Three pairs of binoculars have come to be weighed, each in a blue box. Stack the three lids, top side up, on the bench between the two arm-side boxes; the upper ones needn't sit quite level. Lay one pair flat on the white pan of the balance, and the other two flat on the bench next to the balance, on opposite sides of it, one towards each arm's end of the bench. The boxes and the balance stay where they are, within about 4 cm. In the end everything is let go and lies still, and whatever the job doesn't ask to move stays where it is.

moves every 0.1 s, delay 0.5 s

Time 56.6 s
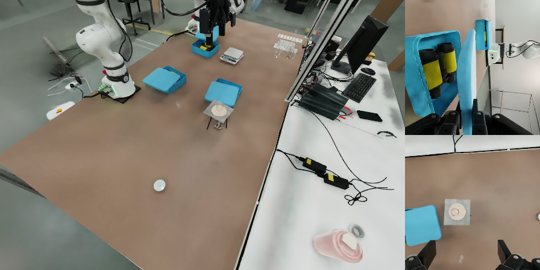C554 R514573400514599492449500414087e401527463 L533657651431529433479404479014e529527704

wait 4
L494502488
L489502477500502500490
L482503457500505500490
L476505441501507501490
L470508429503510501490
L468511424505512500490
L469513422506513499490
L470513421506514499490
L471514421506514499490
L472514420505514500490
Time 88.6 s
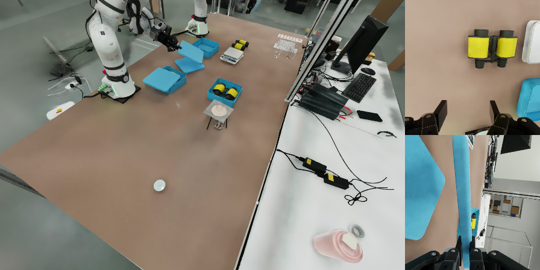C554 R470660554585526455529404500014e424548513 L605638681470595489454476415062e515524709

R507512507502500494490
R506513507502499496490
R506512507502499497514
R505512506502499498508
R503515506503499501520
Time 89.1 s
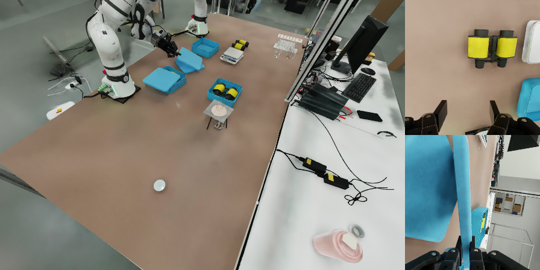C554 R469672555584526452530405501013e429558520 L605638681470595489454476415062e515524709

R501517507503499504512
R500519508504499508514
R500521507504500511500
R500520505503500514500
R499518503503501515500
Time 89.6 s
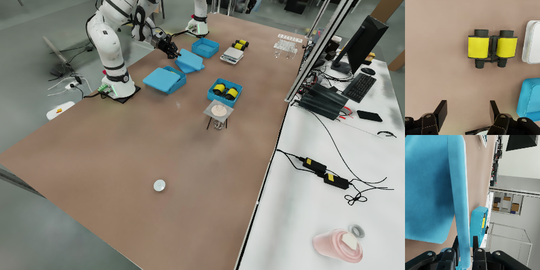C554 R468674555584525452529404501023e430560521 L605638681470595489454476415062e515524709

R496513501503501513500
R493509500502500510500
R489504501502500506500
R487501501501500503500
R487500501
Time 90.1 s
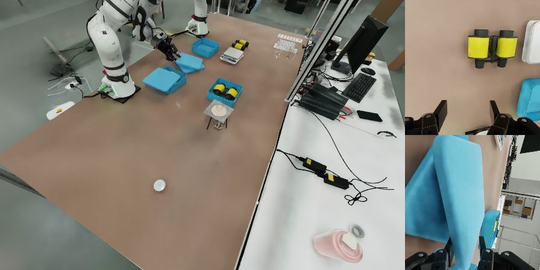C554 R467680557581536454540408499038e431561520 L605638681470595489454476415062e515524709

R488499501
R493499501
R496499501
hold
hold
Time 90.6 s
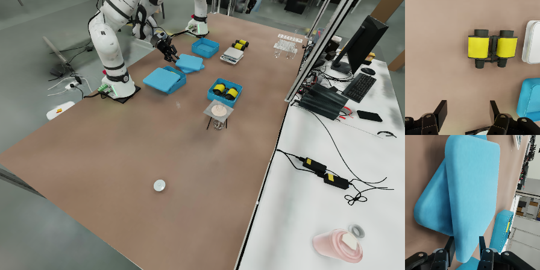C554 R462684557576545453550413497038e433560518 L605638681470595489454476415062e515524709

R501498500
R501498500
R501498500
R501498500
R501498500
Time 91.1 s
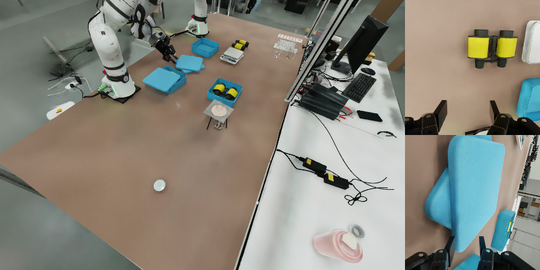C554 R460684558576546454550414498038e433560518 L605638681470595489454476415062e515524709

R501498500
R501498499
R502499499
R502499499
hold
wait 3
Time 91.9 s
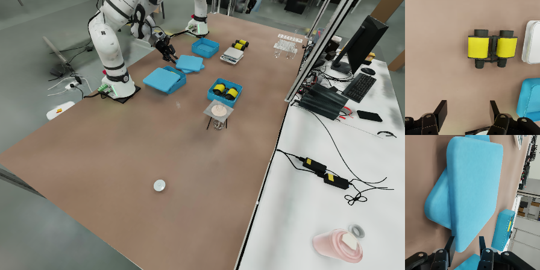C554 R460683558576545454549413497038e432560518 L605638681470595489454476415062e515524709

hold
R496494500
R492487501
R490479502
R489473503
R490464501
R491457499
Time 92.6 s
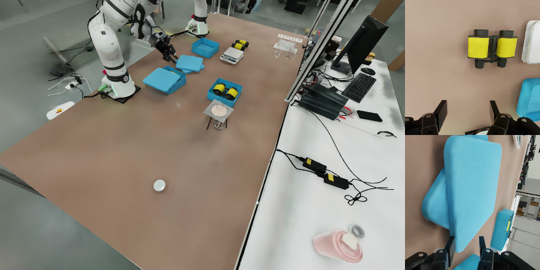C554 R461683558576545453549413497038e431559518 L605638681470595489454476415062e515524709

R491457479501503508500
R491459460502508515500
R493469447506512522500
R497477441508515525500
R501484449508513521506
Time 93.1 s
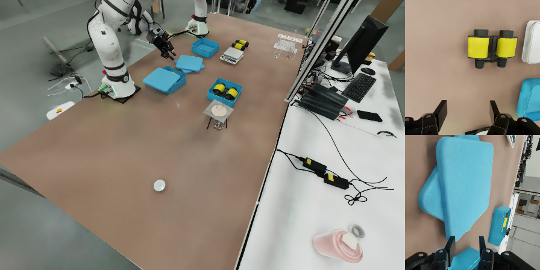C554 R457676558576545453548413495038e428554516 L605638681470595489454476415062e515524709

R503488459506510516506
R501492468505507513505
R499494476504505512500
R502494482503502508500
R502494476506506512500e516499455
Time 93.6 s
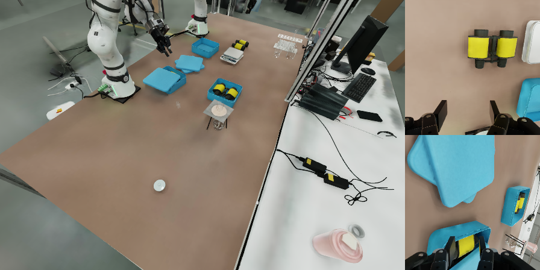C554 R451666545555564446565427478039e418537498 L605638681470595489454476415062e515524709

R499496470510511518500
R495497468517516524500
R493493469522519528500
R491489472527519528506
R490486475529519526506
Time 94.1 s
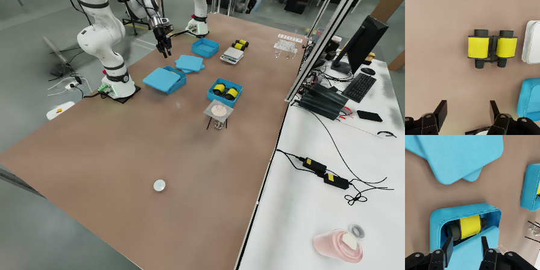C554 R450663534536576446571440463045e403528486 L605638681470595489454476415062e515524709

R489485476531519523506
R490483476531519520500
R491482476532519518500
R493481476532519516500
R495481475533519513500
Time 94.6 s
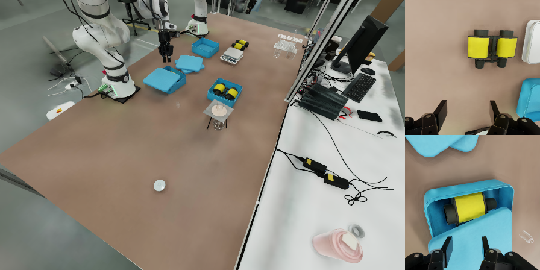C554 R448665519504588454571465439048e413532460 L605638681470595489454476415062e515524709

R496482473534519512500e423578413
R497482472535519509500
R498482472535520507500
R499481471536520504500
R500481470535520502500
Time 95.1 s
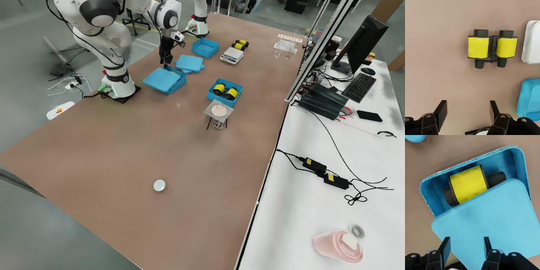C554 R444664507472595488554505416051e407549422 L605638681470595489454476415062e515524709

R501481468535520499500
R502481466535520497500
R503481462534520495500
R503481459533521493500
R504482453532521491500
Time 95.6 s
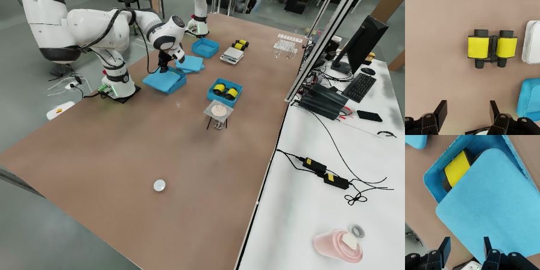C554 R440663495461586532524544413051e378570401 L605638681470595489454476415062e515524709

R503483448532521490500
R502485443530520488500e441533540
R501487440528519487500e454525536
R500494444520515487500
R498500448514510489500
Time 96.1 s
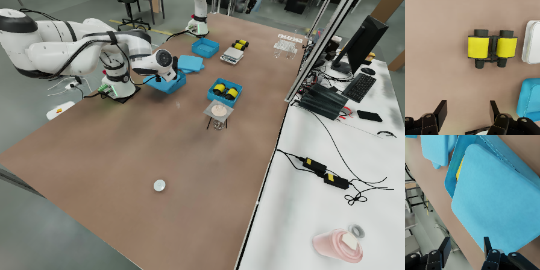C554 R438660483474563573500576435051e344588404 L605638681470595489454476415062e515524709

R499508465508505491500e495507504
R501513478504501492500e503504496
R501510487501499493500
R502506489499498494500
R502502489498499494500
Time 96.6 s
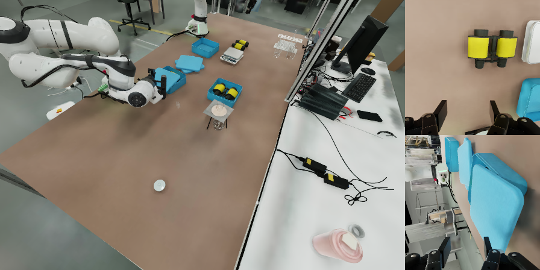C554 R437658464502532595492594468051e324597416 L605638681470595489454476415062e515524709

R502501488497499494500
R502501487498499494500
R502501487498500494500
R502500489498500495500
R501499492498499497500
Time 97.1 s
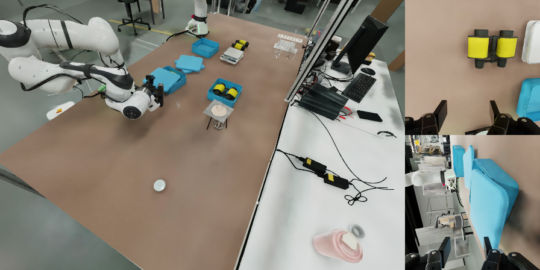C554 R436662462505527596493596473051e323599417 L605638681470595489454476415062e515524709

R500498496
R499498499
R498498500
R497499501
R497499501
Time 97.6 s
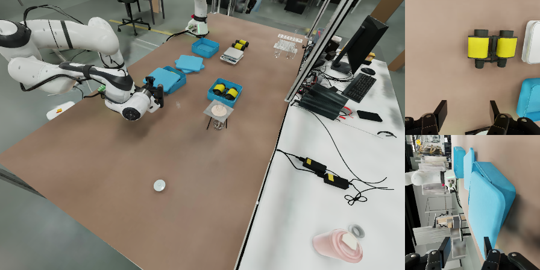C554 R437662460506528596497596472051e324599417 L605638681470595489454476415062e515524709

R498500501
hold
hold
hold
R500513501
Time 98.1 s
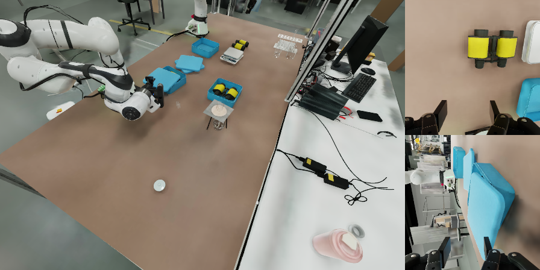C554 R437662459506529596499596471051e324598416 L605638681470595489454476415062e515524709

R501525501
R501538503
R503548504e516507484
R506546514e516507484
R507542523
R506530531
R505520535
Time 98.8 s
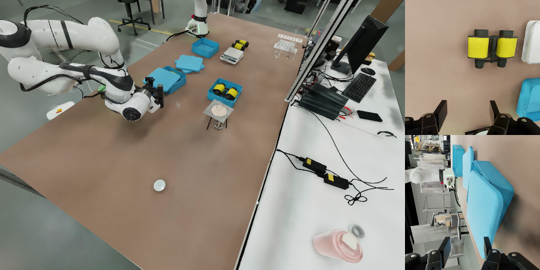C554 R436664459504529596498596471051e325599416 L605638681470595489454476415062e515524709

R505511534e504497497
R504507531e502495498
R503506526
R502507522
R502507516497501500495
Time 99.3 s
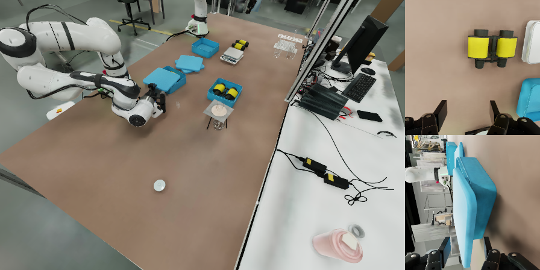C554 R437677465503527596497596473051e329601412 L605638681470595489454476415062e515524709

R502507511498501500495
R503507508
R503507506
R503506505498502499500
R503506505498502499500
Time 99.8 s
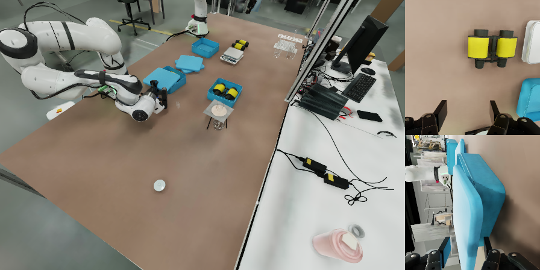C554 R437678474503527596498596473051e330601411 L605638681470595489454476415062e515524709

R502505505
R501503504
R501501503
hold
R500498500500500500493
